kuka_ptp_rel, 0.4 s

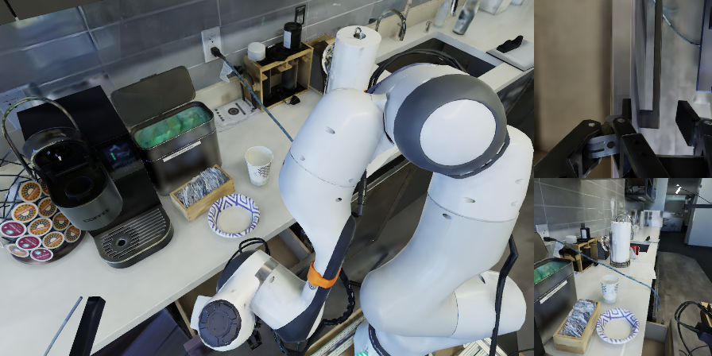R joints -32 24 80 -157 -70 135 19, 231 257 175, 21 -20 -96, -98 -3 -21, 45. Camera 5 335 1021, 54 -34 -77, -53 -85 0

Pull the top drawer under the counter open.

PTP_REL {A1 10.40, A2 5.91, A3 -13.63, A4 3.31, A5 -5.80, A6 0.66, A7 1.83}
GRIP(44.5)
